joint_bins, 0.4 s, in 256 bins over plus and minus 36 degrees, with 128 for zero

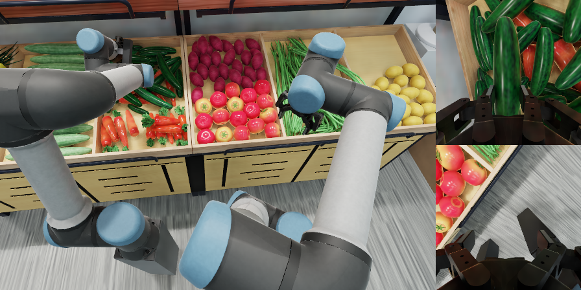R joints -204 -116 117 -89 -91 17, 323 -251 894, -4 0 -100, -66 -75 2, 85. L joints -177 -71 107 -167 -93 96, 689 405 817, 66 -2 -75, -75 8 -66, 33. Camera -171 -18 1539, 53 1 -85, 5 -100 2

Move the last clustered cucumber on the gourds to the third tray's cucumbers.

128 128 128 128 128 128 255 129 133 126 136 125 130 47
